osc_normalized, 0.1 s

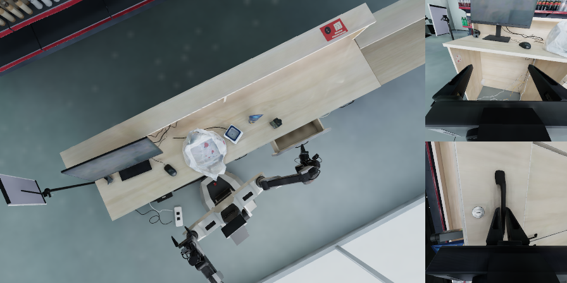R 42 -751 -85, 73 -60 -32, -36 6 -93, 8. L 119 339 61, 100 0 6, -1 -100 6, 106. Camera 374 -134 1548, 7 -6 -100, -61 -79 0

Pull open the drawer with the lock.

[-0.085, 0.019, 0.000, 0.000, 0.000, 0.000, 1.00, 0.000, 0.000, 0.000, 0.000, 0.000, 0.000, -1.00]
